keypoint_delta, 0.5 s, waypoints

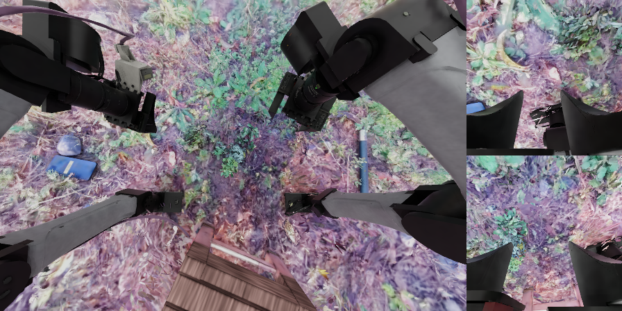R 170 362 183, 14 95 27, 90 -1 -44, 86. L -259 369 170, 10 96 28, 94 0 -35, 57. Camera 550, 1 98 20, 100 -1 0

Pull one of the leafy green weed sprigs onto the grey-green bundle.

R500504503507502497498500500 L500501501504499498496500501
